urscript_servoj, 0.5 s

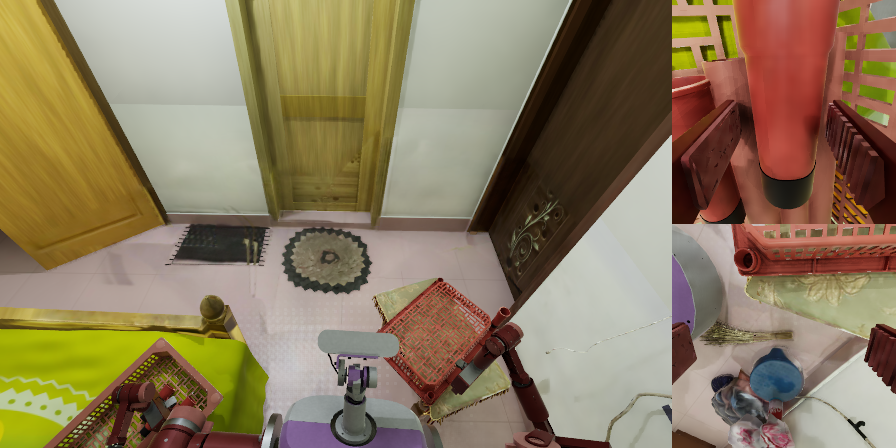R joints 159 -44 -104 -115 65 128 -5, 313 -406 243, -1 0 -100, 66 -75 0, 92. L joints 78 63 -110 -111 -41 95 44, 163 631 106, 3 -15 -99, -62 -78 10, 47. Camera -83 31 1427, 69 4 -72, 7 -100 1
servoj([2.7680, -0.7655, -1.8169, -2.0137, 1.1257, 2.2353, -0.0958]) # right
rq_move(0) # right
servoj([1.3612, 1.0924, -1.9144, -1.9385, -0.7163, 1.6503, 0.7689]) # left
rq_move(126) # left

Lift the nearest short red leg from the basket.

servoj([1.3567, 1.0917, -1.9071, -1.9314, -0.7125, 1.6489, 0.7721]) # left
rq_move(255) # left
